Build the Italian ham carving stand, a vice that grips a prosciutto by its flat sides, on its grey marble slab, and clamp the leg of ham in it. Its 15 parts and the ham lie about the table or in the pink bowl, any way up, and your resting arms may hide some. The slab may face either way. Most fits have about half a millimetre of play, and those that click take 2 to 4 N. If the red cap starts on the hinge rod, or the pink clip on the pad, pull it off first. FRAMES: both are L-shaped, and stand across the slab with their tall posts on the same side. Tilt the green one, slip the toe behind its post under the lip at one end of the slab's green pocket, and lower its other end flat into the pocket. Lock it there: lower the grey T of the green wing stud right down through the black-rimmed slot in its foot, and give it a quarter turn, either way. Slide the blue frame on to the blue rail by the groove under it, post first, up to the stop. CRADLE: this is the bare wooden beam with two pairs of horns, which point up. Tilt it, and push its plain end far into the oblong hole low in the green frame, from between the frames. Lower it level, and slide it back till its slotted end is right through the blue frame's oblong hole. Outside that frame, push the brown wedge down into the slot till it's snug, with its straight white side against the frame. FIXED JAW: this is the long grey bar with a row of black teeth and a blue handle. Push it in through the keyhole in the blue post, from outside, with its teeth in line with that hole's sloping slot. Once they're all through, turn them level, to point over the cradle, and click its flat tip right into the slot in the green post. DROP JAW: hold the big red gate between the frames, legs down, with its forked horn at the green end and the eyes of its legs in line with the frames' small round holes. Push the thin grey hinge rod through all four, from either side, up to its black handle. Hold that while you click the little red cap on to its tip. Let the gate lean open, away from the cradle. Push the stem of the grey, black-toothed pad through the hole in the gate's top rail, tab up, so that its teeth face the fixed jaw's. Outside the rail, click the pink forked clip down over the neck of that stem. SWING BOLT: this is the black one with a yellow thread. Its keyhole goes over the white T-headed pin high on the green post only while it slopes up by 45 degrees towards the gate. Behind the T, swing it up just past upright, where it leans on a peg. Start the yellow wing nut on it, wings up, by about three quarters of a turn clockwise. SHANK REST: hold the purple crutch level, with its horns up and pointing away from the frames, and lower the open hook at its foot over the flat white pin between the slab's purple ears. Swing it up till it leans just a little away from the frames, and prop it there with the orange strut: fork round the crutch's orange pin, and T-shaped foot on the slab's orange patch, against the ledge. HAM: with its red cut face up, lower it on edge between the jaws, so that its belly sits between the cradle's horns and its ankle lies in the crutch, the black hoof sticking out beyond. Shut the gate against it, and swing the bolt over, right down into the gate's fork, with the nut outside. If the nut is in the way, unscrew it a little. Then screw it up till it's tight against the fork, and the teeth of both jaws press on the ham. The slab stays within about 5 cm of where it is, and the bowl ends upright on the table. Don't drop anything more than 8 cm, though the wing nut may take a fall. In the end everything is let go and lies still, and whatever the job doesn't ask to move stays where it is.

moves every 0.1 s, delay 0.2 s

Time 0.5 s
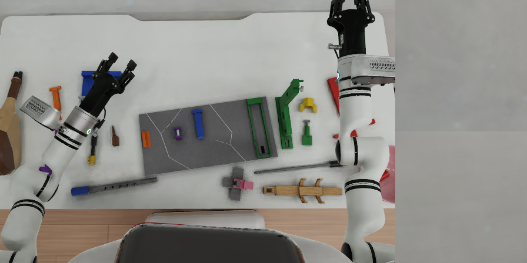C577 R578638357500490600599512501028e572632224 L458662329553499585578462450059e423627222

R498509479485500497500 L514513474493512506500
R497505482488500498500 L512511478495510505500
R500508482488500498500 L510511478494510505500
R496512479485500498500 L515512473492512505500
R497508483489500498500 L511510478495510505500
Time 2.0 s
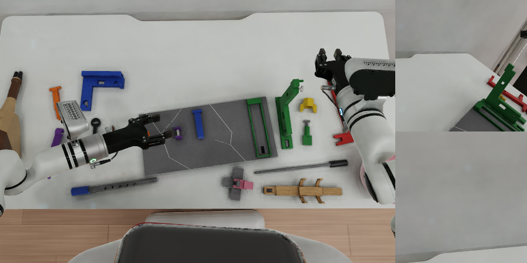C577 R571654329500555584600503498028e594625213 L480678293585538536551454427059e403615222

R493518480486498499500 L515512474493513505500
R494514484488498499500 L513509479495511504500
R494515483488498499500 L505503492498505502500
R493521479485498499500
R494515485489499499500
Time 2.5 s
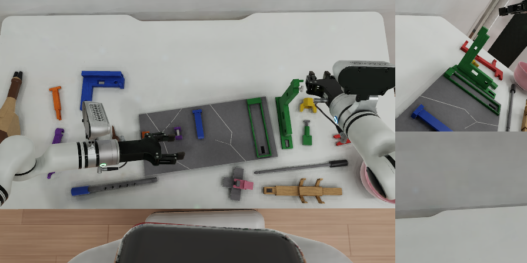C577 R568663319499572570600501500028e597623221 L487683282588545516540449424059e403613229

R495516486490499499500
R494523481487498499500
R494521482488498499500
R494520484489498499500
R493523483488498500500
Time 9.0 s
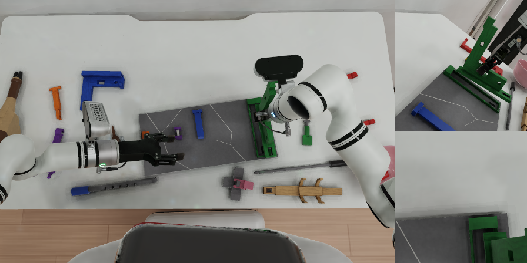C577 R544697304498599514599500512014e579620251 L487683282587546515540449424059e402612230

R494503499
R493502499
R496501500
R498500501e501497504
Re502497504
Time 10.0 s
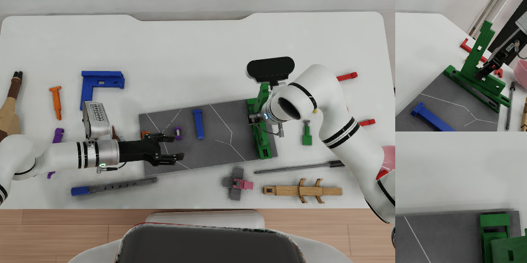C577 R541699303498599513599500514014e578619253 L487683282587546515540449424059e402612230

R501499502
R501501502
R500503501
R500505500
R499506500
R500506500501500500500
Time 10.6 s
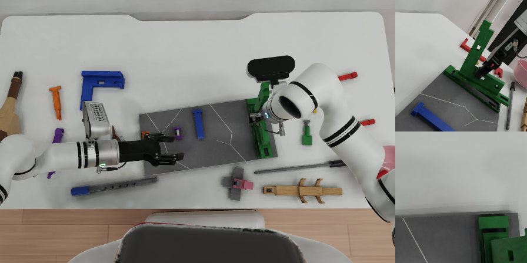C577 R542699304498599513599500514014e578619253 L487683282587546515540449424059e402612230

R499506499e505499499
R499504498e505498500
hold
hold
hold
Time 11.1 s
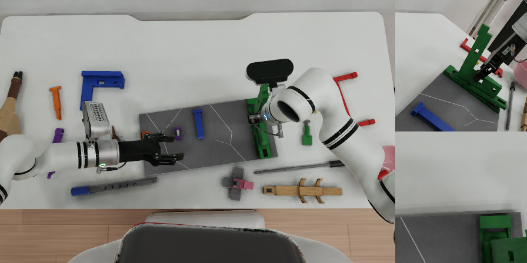C577 R542701304498599514599500514014e579619253 L487683282587546515540449424059e402612230

hold
R500501503
R499501506501500500500
R499500505
R499501505502500501500
R499502507503500501500
R499502504
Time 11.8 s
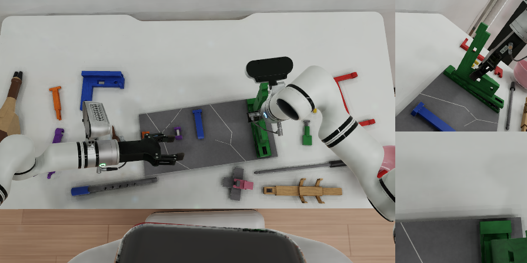C577 R541701306498599515599500514014e579618254 L487683282587546515540449424059e402612230

R500502501503500500500
R500503500504500500500
R500503499505500501500e509503492
R501503499505500501500e510502491
R500502500503500501500
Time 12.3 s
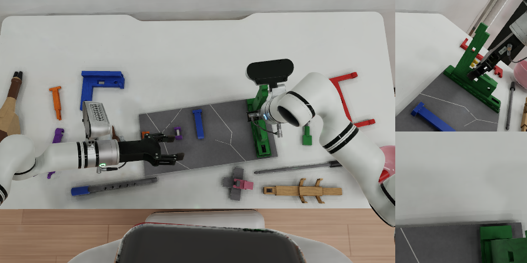C577 R541702307497598520599500514014e580619252 L487683282587546515540449424059e402612230

hold
hold
hold
R500501500500500500514
R500501500500500500514
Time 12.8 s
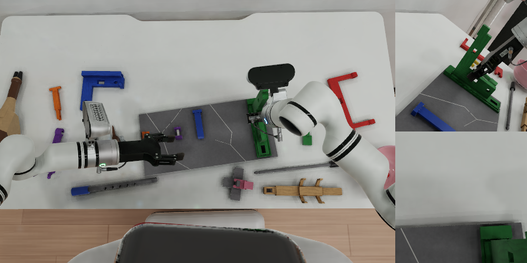C577 R541703307497597523599500514014e582620250 L487683282587546515540449424059e402612230

R500501500500500500510
hold
hold
hold
hold
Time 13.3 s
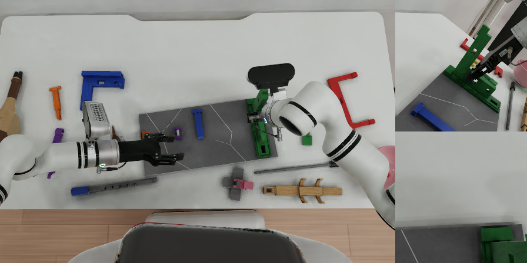C577 R541703307496597524599500514027e583620250 L487683282587546515540449424059e402612230

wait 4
R502479494
R504458490
R512449491499502500500
R520451492497503499500
R529456491495504500500
R535461489493506500500
R539479487493506499500
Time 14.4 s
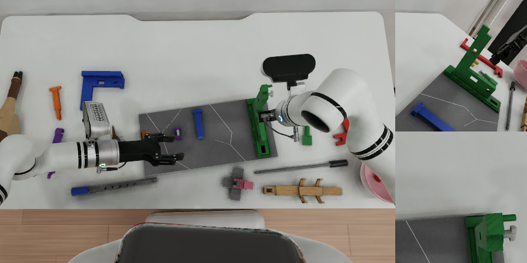C577 R547683302497598520599501511027e588615252 L487683282587546515540449424059e402612230

R536493487494506499500
R533501486494506500500
R529510488494505500500
R527519488495505499500
R523521489495505500500
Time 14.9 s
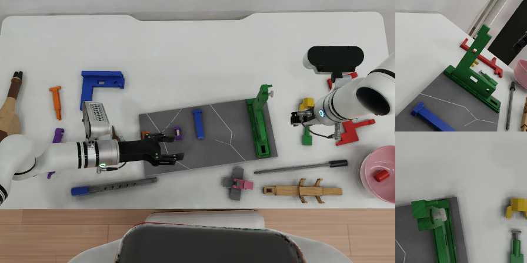C577 R563677296499600509600501501027e597610250 L487683282587546515540449424059e402612230

R516514493497503500500
R511512496498502500500
R508513498499502500500
R508514497
R506512497499501500500
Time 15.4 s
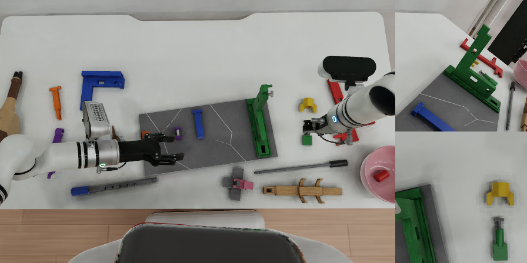C577 R572685292499600503600501495027e600611246 L487683282587546515540449424059e402612230

R504509497
R504507498499501500500
R503507498
R503507499499501500500
R503507499
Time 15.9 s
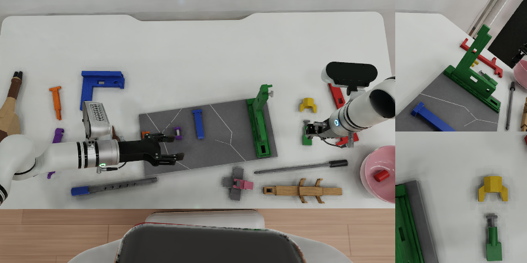C577 R575690290500600501600500494027e601613243 L487683282587546515540449424059e402612230

R503505499
R501503499
hold
hold
hold
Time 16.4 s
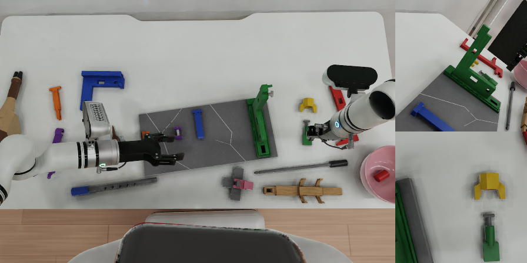C577 R576693290500600500600500493027e600613243 L487683282587546515540449424059e402612230

R500510508
R501520515
R500525519500500499500
R499523517
R498514511
R499512508
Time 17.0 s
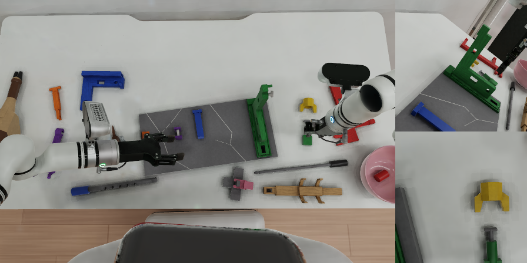C577 R577701295500600499600500493027e597614246 L487683282587546515540449424059e402612230

R499514507
R499513505
R499510504
R499507504
R499506503
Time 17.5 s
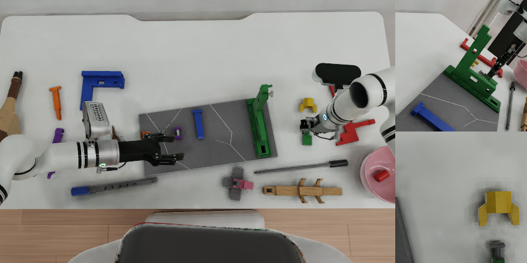C577 R577708297500600499600499493027e593615248 L487683282587546515540449424059e402612230

R498506503
R499504502
R499504502
R499506502
R499505501
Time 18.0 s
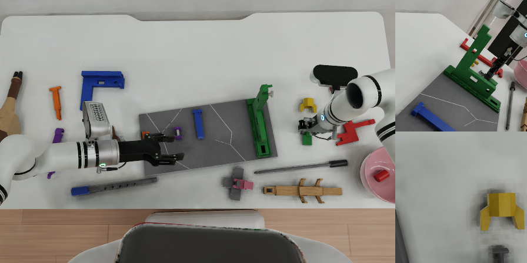C577 R577711298500600499600499493027e592616249 L487683282587546515540449424059e402612230

R498502501
R499500502
hold
R499499502
R499499502
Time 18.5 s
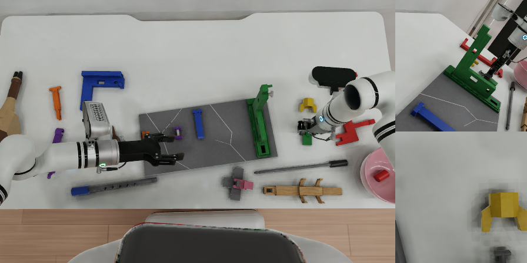C577 R577713298501600499600499493027e591616249 L487683282587546515540449424059e402612230

hold
hold
hold
R500499500500500500473
R500499500500500500473
R500500500500500500484
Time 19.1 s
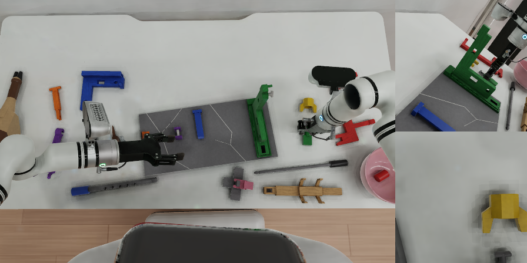C577 R577713298501600500600499493021e591616249 L487683282587546515540449424059e402612230

R500500500500500500487
R500500500500500500487
R500500500500500500487
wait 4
R498485499501503501490 L503498500494498500480
R496470497501505503490 L507495499488496499480
R498470497501505503490 L507494500489497499486
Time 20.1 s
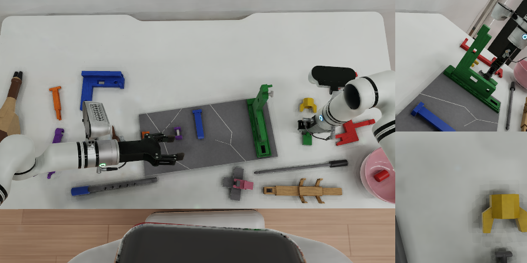C577 R576712298500600500600500492014e591616248 L487683282587546515541448425056e402612230

R496482494502510505490 L508494500487496499500
R489490492503514508490 L509493500484494498500
R488493490502516510490 L511492499483494498500
R488493490502517510490 L510492499483494499500
R487493490502517511490 L510491499483495499500
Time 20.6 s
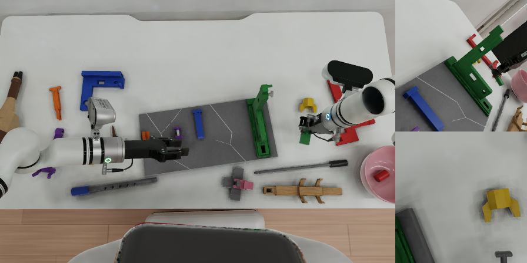C577 R572701297491599505596510475014e596616242 L491680282587547511545429446039e401609234

R485494489501516511490 L510492499483495499500
R485494490500516511490 L510492500482494499500
R485493491500515512490 L511492499482494500500
R485493491500516512490 L511492500483495500500
R486493490499516512490 L511491499483495500500
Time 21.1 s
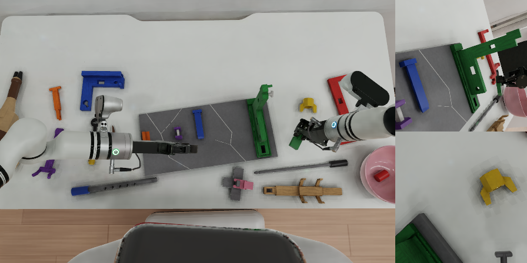C577 R566697292475596512582528449014e598620231 L496677281587548504548415479039e401606240

R484493490499515513490 L510491500483494500500
R485493491498516513490 L510492499483494501500
R485493491497515513490 L511492499482494501500
R485492491497515513490 L511491499483494501500
R485492491497515513490 L510491500483494501500
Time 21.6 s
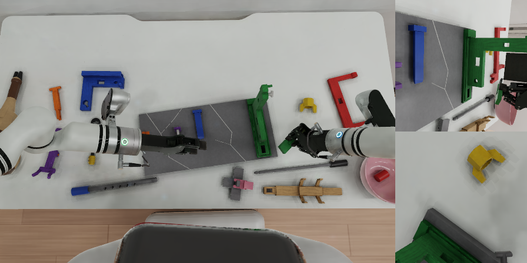C577 R558694288459589519557541429014e595624220 L501673280587549498549414513039e402601247

R485492491497514514490 L510492499483494501500
R486492492496514514490 L511492499482494501500
R486492492495514514490 L511492499482494502500
R485492492495513514490 L511492500483495502500
R485492491495513515490 L510492500483494502500
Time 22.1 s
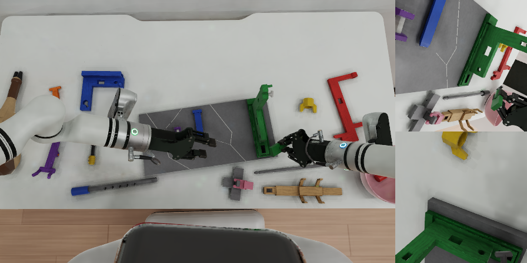C577 R551690284445580525527546415014e591626210 L506669279587549492547425547039e405597254

R486493491494513515490 L510492499483494503500
R486493490493513515490 L510492499483494503500
R486492491493512515490e496499486 L511491500483494503500
R486492491492511515490e498498486 L511492499482494503500
R493496494495506509490 L507495500490497502500
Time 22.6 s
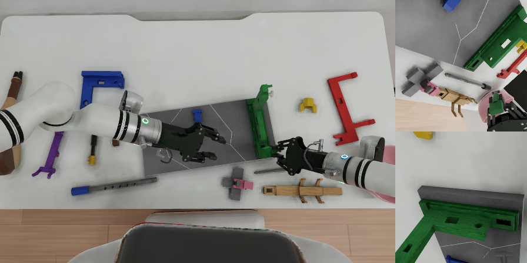C577 R544685280433567532496540408014e585628203 L511665278586549486542447574039e409592260

R495497495496505508490 L506496500492498502500
R492495495495506509490 L506496499489496502500
R491495494495507510490 L507495499490496502500e505501503
R495497497497504506490e503497493 L505497499494498501500e502504500
R496498497497503505490e506496494 L504497498496499501500
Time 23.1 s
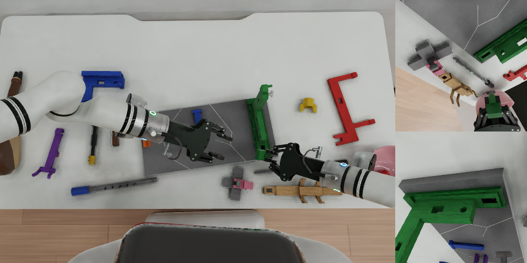C577 R539683277426557534479528406014e584627199 L515663278585550482538467586039e413589265

R497498497497504505490 L504498497493498501500
R496498496496505506490 L505497499492498501500
R495497496496505507490 L505497500492498502500
R495497497497504507490e503497495 L505497499494498502500
R497499498498502504490e505497496 L503498499497499501500e500503499
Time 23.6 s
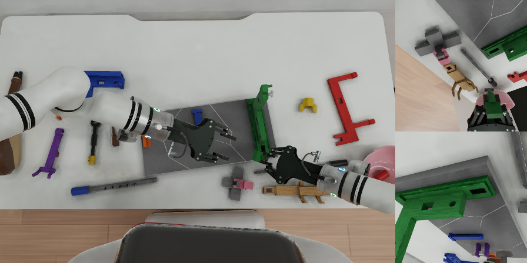C577 R537681276422552536470521407014e584627197 L517661278585549479535478591039e414589266

R501500498 Le499505498
R502500499
L501500498
hold
hold
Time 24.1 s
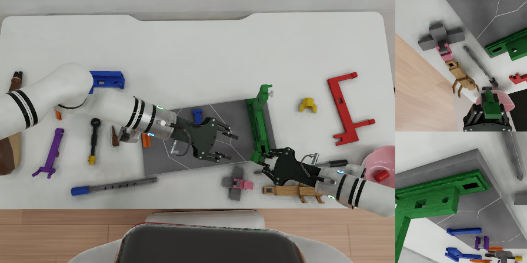C577 R535680275421549537467517407014e585626196 L517660278584550479534483593039e415589266

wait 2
L506509499
L513518499
L516523498
L516521497
L510514498
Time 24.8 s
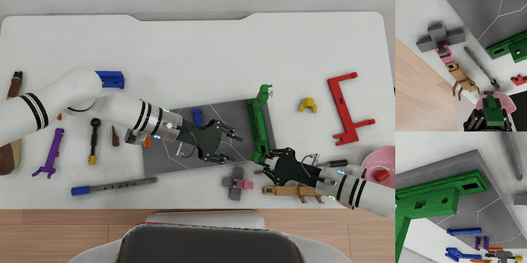C577 R536680275421549537467517407014e585626196 L521665278584549479534483592039e418592266

L509510498
L510510498
L511510497e509512497
L508508498e507511496
L504505499
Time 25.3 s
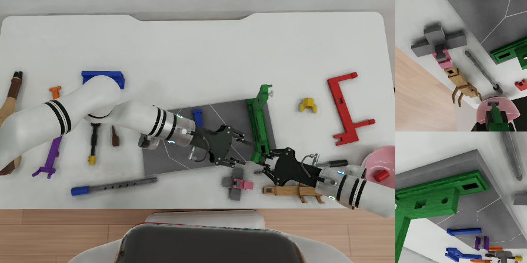C577 R536680275421549537467517407014e585626196 L527671276584549478534483593039e424598266

L504504499
L505503500
L504503499
L505503500
L505504500
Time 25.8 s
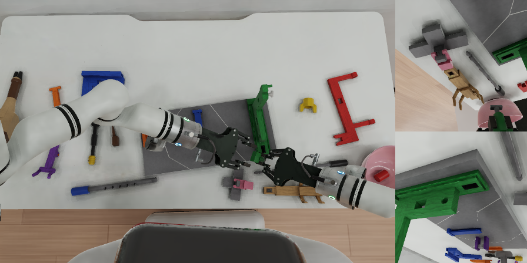C577 R536680275421549537467517407014e585626196 L530673275584549478534483593039e426601265

L504504500
L502502500
hold
hold
hold
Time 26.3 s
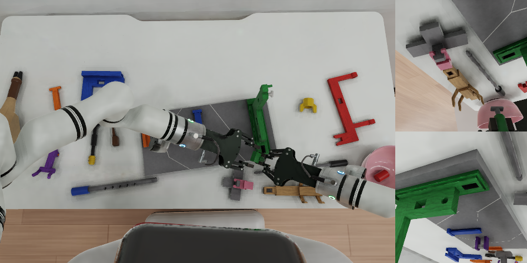C577 R536680275421549537467517407014e585626196 L532674275584549478534483593039e428602265

hold
L499501500500500500462
L499501500500500500462
L500500500500500500475
L500500501500500500478
L500501500500500500478
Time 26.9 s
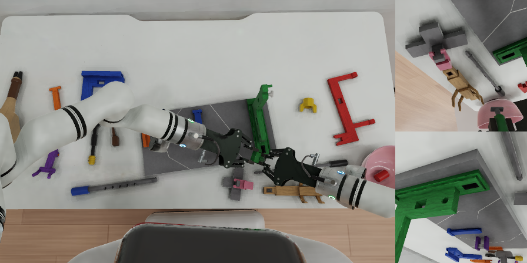C577 R536680275421549537467517407014e585626196 L532674275584549478534483593023e428602265

L500501500500500500478
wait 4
R500500501500500500514
R500500501500500500509
R500500500500500500506
hold
hold
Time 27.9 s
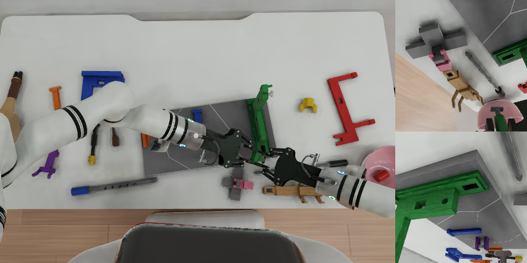C577 R536680275421549537467517407022e585626196 L531675275584549478534483592023e428602265

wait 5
R507496497
R513492494
R516491493
R513493493
R511495494
R507497496
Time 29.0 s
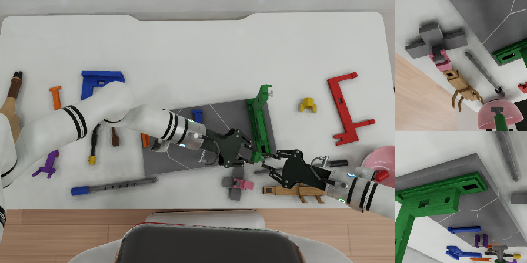C577 R540678273421549537467517407022e587624195 L531675275584549478534483592024e428602265

R506497497
R506497497
R507497497
R506497496
R506497496
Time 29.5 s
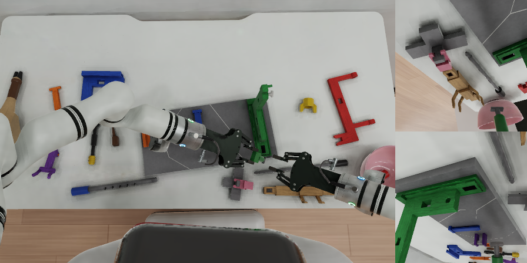C577 R543676272421549537467517407022e589623193 L531675275584549478534483592024e428602265

R505497497
R503498498
hold
hold
hold
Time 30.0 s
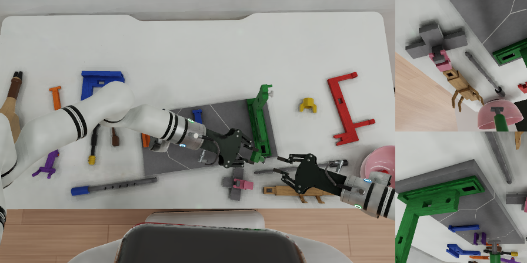C577 R545674271421549537467517407022e591622193 L531675275584549478534483592024e428601266

hold
R514494498 L503502503498496504490
R527487497 L505504505497493508490
R533485498 L506504506499494509490
R531484497 L506505507500494510490
R532484497 L506505507500493510490
R531485497 L506503506500494509490
R518491499 L508504509499492511490
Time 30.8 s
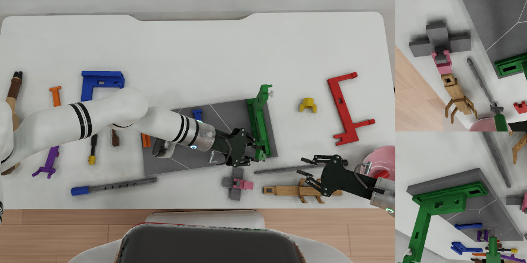C577 R558668269421549537467517407022e597618193 L534677277579560485524493597024e431595270

R505497500 L510505510499490513490e533469515
L512504510500489513490e539469512
L513505508502491512490
L513505506502492512490
L513507508502491513490
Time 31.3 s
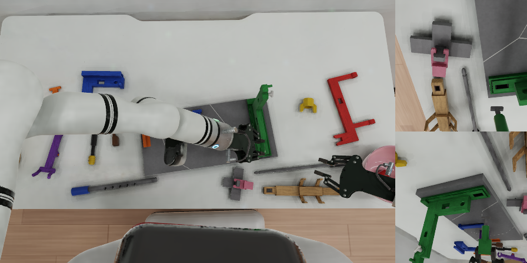C577 R565665269421549537467517407022e602615194 L538681281566575496504502600023e445582276

L510511507503493511490e533495497
L508512507504496507490e524502496
L505510503503499504490
L502508502501498502490
L501508501501497502490
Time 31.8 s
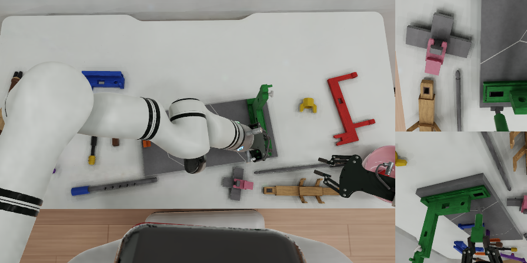C577 R565665269421549537467517407022e602615194 L542685284554584504491501600023e459578276

L501508501501497502490
L501508501501497502490
L501507502501497502490
L500504501
hold
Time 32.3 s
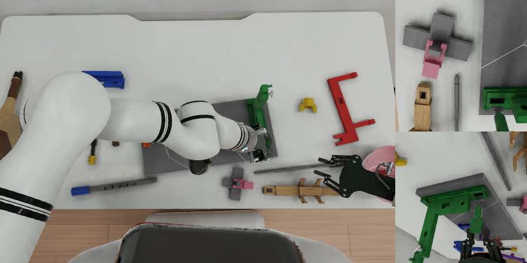C577 R565665269421549537467517407022e602615194 L543689284551586505488502599023e462580275

hold
hold
L499500502501499499506
L499500503502499497500
L499500503502499497500
L498500501
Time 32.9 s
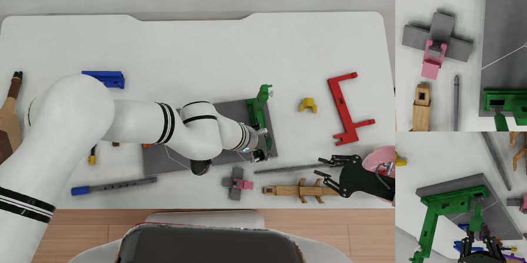C577 R565665269421549537467517407022e602615194 L543689285551586505487502599024e463581274

L499502500
L499505500
L500506500
L500506500
L500506500
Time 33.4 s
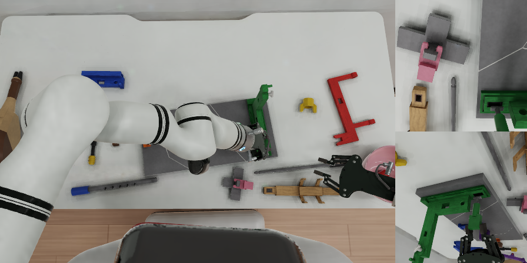C577 R565665269421549537467517407022e602615194 L543691285552585506487501599024e461583274

L500507500
L500508500
L498509500
L495509500
L495509500501499502506
